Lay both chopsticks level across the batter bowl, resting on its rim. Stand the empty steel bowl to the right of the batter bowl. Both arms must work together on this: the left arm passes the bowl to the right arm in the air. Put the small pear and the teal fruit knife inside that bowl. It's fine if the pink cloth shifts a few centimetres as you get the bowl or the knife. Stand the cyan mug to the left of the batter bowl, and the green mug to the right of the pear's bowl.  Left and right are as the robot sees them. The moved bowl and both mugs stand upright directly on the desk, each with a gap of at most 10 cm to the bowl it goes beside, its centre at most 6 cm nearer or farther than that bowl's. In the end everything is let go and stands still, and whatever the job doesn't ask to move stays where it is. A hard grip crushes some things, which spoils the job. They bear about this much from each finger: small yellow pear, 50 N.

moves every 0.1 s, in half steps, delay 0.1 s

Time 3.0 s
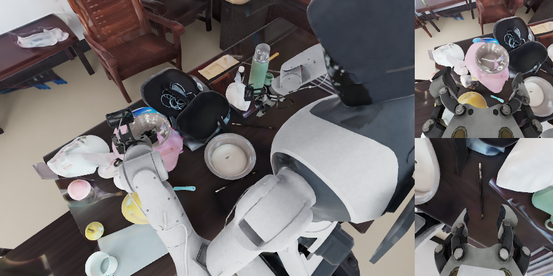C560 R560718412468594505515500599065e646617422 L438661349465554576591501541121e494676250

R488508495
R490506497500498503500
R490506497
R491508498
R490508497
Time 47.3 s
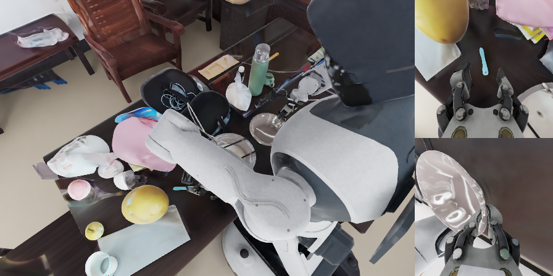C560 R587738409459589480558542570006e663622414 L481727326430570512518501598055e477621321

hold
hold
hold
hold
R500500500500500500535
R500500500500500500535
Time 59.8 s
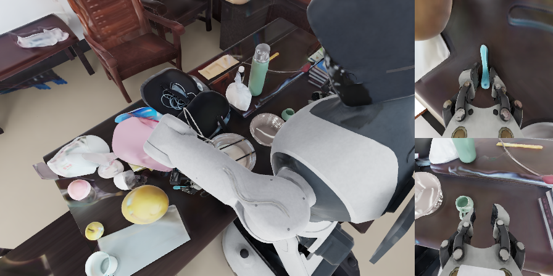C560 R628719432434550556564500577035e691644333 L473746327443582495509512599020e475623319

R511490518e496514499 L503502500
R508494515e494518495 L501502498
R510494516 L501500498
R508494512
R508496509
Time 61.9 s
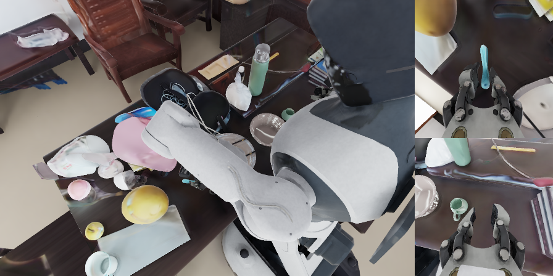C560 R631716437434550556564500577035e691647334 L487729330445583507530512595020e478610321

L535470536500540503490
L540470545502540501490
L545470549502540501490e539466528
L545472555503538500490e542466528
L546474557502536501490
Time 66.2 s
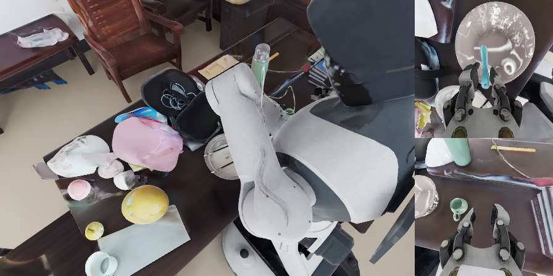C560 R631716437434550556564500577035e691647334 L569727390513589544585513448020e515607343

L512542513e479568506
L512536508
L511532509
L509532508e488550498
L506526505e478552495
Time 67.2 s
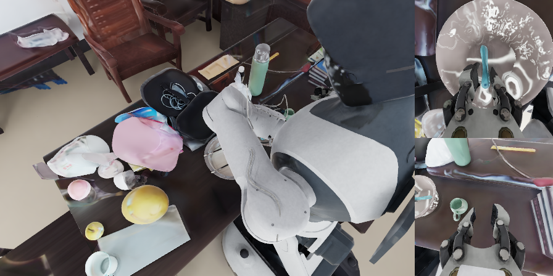C560 R631716437434550556564500577035e691647334 L572739395513589544584514447020e512626344

L501516498
L498514499
L500508497e485522493
L501504496e485520493
L503502497
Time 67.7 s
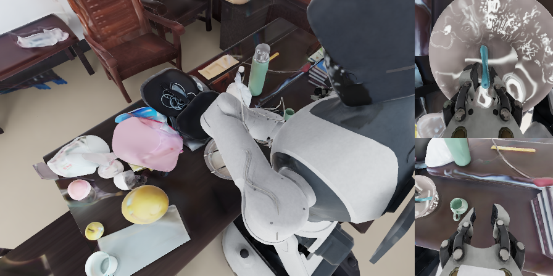C560 R631716437434550556564500577035e691647334 L572741395513589543584513448020e510631343

L503502497
hold
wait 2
L498502499500500500515
L497500500500500500515
L500500500500500500513
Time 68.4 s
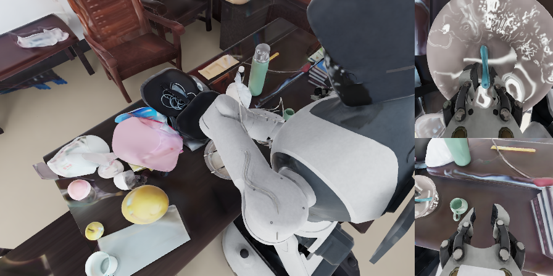C560 R631716437434550556564500577035e691647334 L572741395513589543584513448031e509632342

hold
hold
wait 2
L493458489
L485418477
L469400471e433440477
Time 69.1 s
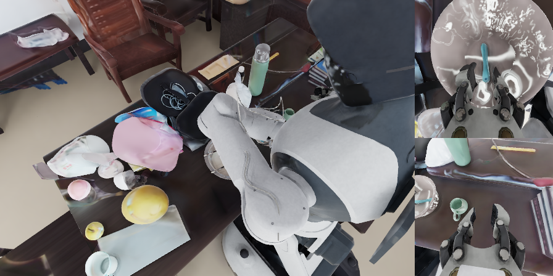C560 R631716437434550556564500577035e691647334 L571737393513589543584513448034e507629342

L458406466501498498500e425446465
L448438466501494498500
L441464468501494498500
L438482465500494500500
L434486467502494501500
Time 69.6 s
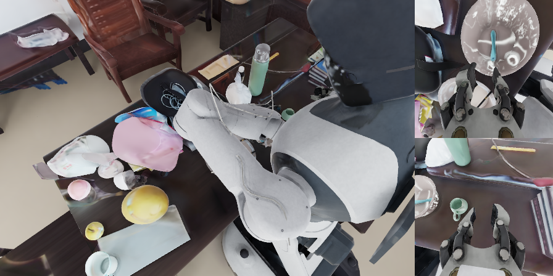C560 R631716437434550556564500577035e691647334 L560721384513589544586512451034e491618334

L435488465503494500500
L434490467500492500500e445490450
L434492467500492500500e448492447
L435492465501492498500
L436492464500494500500
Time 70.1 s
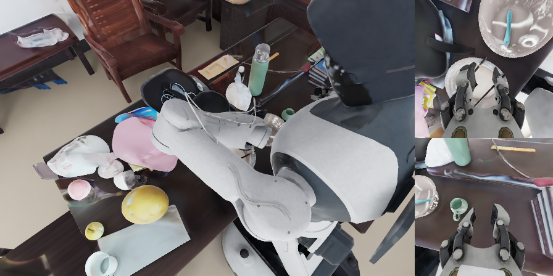C560 R631716437434550556564500577035e691647334 L542718375510588546589513457034e478613321

L435490465500494500500
L434488467501492498500
L435490465501492498500
L435490465500492500505
L435490463500492500505
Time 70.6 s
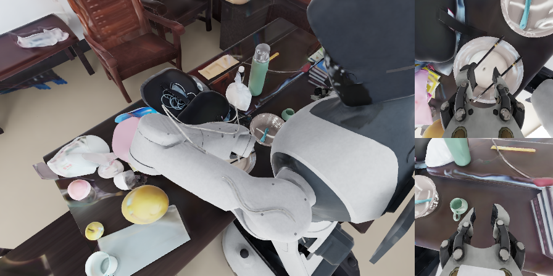C560 R631716437434550556564500577035e691647334 L526716367508588547592512462036e469609306

L436490464502492501500e470492422
L437490462501492498500e472496416
L439490461500492497500
L436490464501490498500
L437488462503490500500
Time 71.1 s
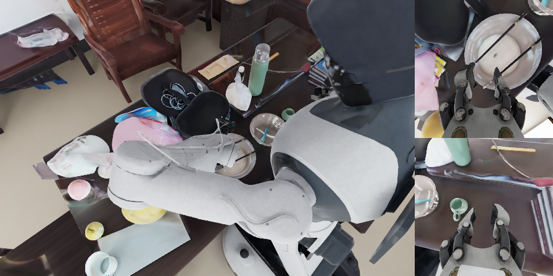C560 R631716437434550556564500577035e691647334 L512713359505588548594512468038e464606288

L439488458502490501500
L440488459500490500500e498500407
L442490461501490498500e502506399
L439488461503488497500
L441488458501488498500
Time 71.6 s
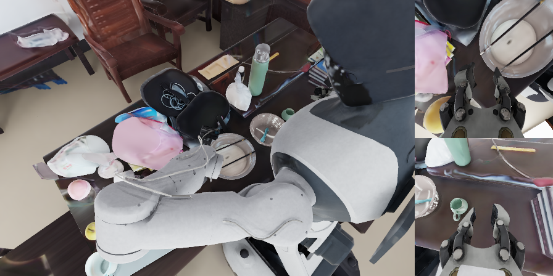C560 R631716437434550556564500577035e691647334 L497711348502587549596512475038e463605266

L440488459503488500500
L444488458503488500500
L443488459503488500500e543560379
L444486460504488498500e580642345
L442486461504486498500
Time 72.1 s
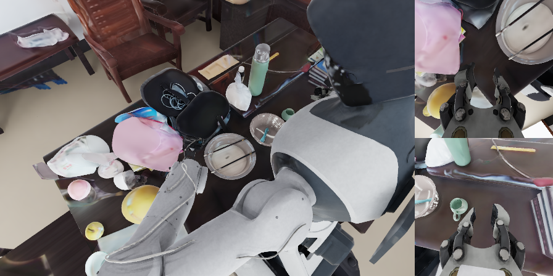C560 R631716437434550556564500577035e691647334 L481709335498587548598512483038e474616238

L444482468508484497500
L439480466507482498500
L440488454503484500500
L442490453503486500500
L442490451503486500500
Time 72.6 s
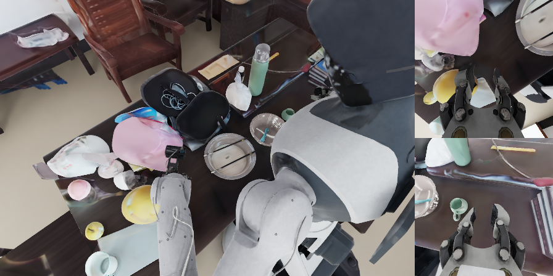C560 R631716437434550556564500577035e691647334 L468706325493586551599511495038e493639218

L444490452503486497500
L445490453503486497500e528496482
L445492450501486498500e524490484
L446494446501486498500
L448494447501486498500
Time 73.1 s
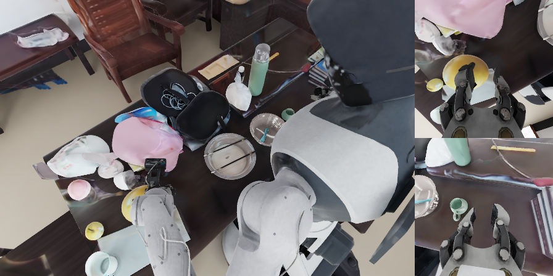C560 R631716437434550556564500577035e691647334 L454703313488585551599510507038e502641213

L450494447503486500509
L450496444503484500509
L452498446503484497505e516490490
L452498446503484497508e513486490
L453500441501484498508
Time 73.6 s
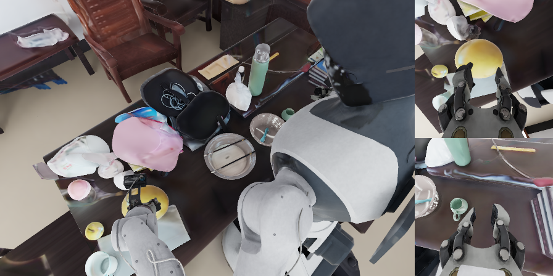C560 R631716437434550556564500577035e691647334 L443702301483584551598508518048e507642211

L457502442503482500505
L458502441504482498511
L458504438504482498510e514492493
L458506441504482498506e508488494
L463510439503482497513
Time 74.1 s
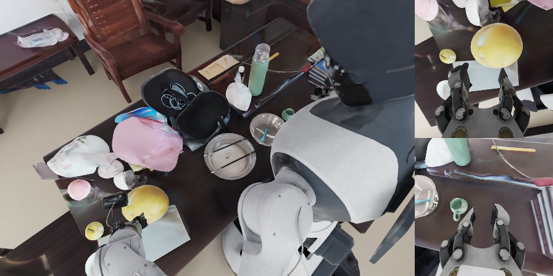C560 R631716437434550556564500577035e691647334 L431703285476583550594507534063e511641209

L462510436503480497512
L464508438503480497508
L467508437504480498515
L465510436504480498514
L467512437503480500509e503492497
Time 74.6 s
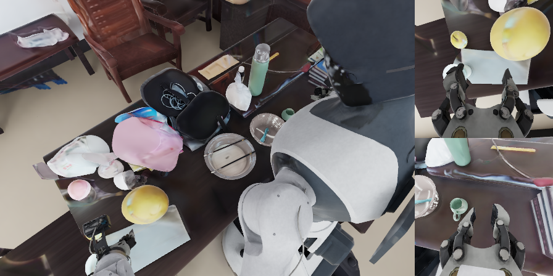C560 R631716437434550556564500577035e691647334 L423706270470583547587504548083e513641209

L464510440503480500515e498490499
L468512436503480497514
L468510441504482498509
L479504463503488500500
L482504474503490500514
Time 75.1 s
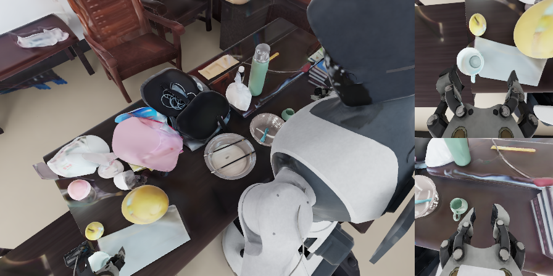C560 R631716437434550556564500577035e691647334 L415709254463582543578502563102e513640209

L482504474503490500513
L484504473503490500509
L486504480503492500500
L489502485
L492502488501496498500
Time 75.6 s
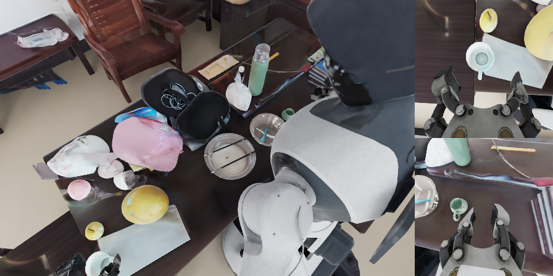C560 R631716437434550556564500577035e691647334 L411710249460582541573502568115e512640209

L492502491
L492502491503496500500
L494502492
L494502492501496498500e496492499
L495502493e496492499
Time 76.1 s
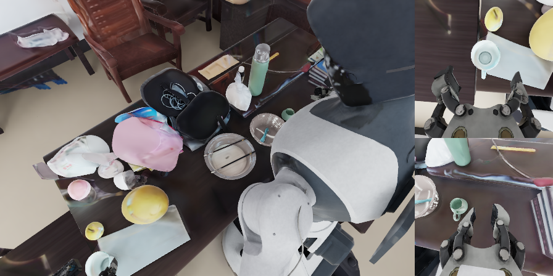C560 R631716437434550556564500577035e691647334 L409710245459582541571500570115e511640209

hold
hold
hold
hold
L500524513
L495546525
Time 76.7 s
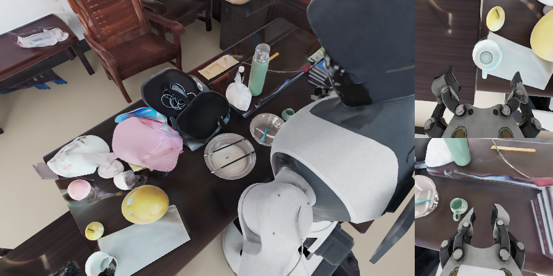C560 R631716437434550556564500577035e691647334 L409712246459582540571500571115e509640210

L489556528500500500495
L484548525500500500495
L486534517
L487526515
L487524512
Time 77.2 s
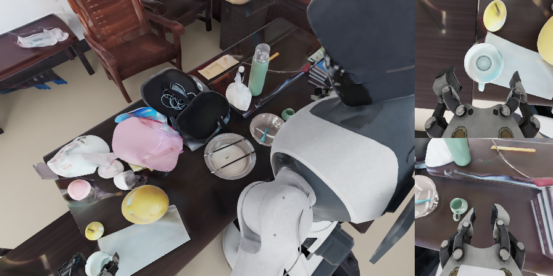C560 R631716437434550556564500577035e691647334 L406723251460582540571500571111e505643213

L488522511
L489516509
L491514508
L492508506
L493508505
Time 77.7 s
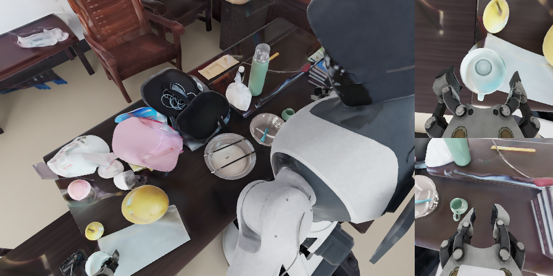C560 R631716437434550556564500577035e691647334 L404727253460582540571500571111e501644215

L493508505
L493510505
L490508505
L493506505
L496502502
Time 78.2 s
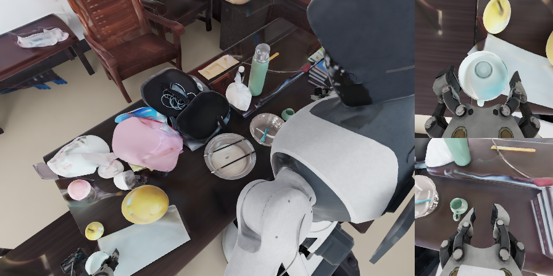C560 R631716437434550556564500577035e691647334 L403729254460582540571500571111e500645216

hold
L497498500500500503462
L497498500500500503462
L500500500500500500472
L500500500500500500472
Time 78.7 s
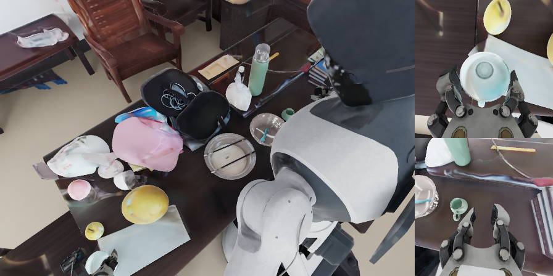C560 R631716437434550556564500577035e691647334 L403729254459582540571500571101e500645215

L500500500500500500472
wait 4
L504472501
L512442502
L529440509502508501490
L549456513502514501490
L566480515500518500490
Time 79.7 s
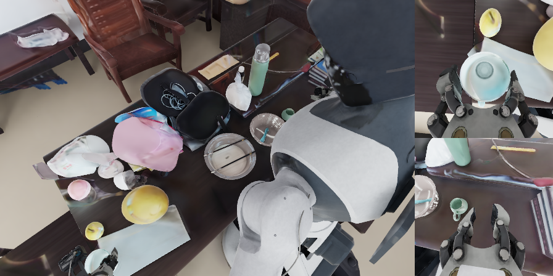C560 R631716437434550556564500577035e691647334 L407721255461582542573500568101e505643213

L569490517500520500490
L571494519500522500490
L570494520500522500490
L570494523500520500490e536476483
L570494523500520500490e533472486
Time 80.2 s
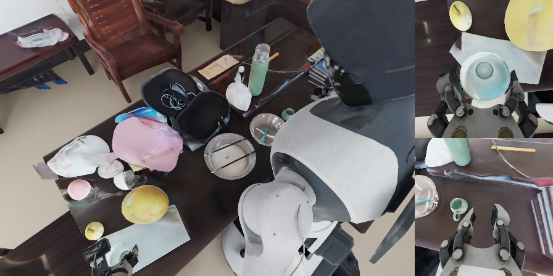C560 R631716437434550556564500577035e691647334 L427718261470582549585500553101e517640208

L570496526499520502490
L569498527500520500490
L568496534500520500490
L565496535500518500490e518472492
L564496542500518500490e512466492
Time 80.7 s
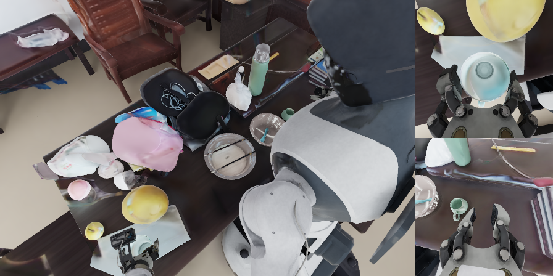C560 R631716437434550556564500577035e691647334 L442718267478582553592500539101e524637206

L564500539498518499490
L563500543501516498490
L563500543501516498490
L559500548500516500490e503478497
L558498549500516500490e494478498
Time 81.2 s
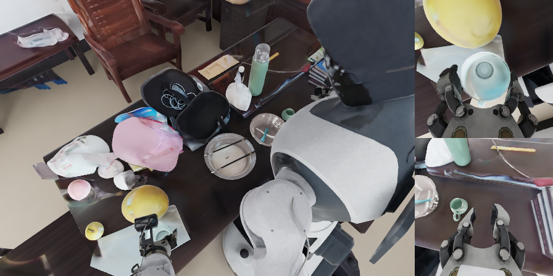C560 R631716437434550556564500577035e691647334 L458717279486582556597501524101e527632204

L559500551500516500490
L557502554500514500490
L553502558501514498490
L550500561501514498490
L543500563500514500490e459494505
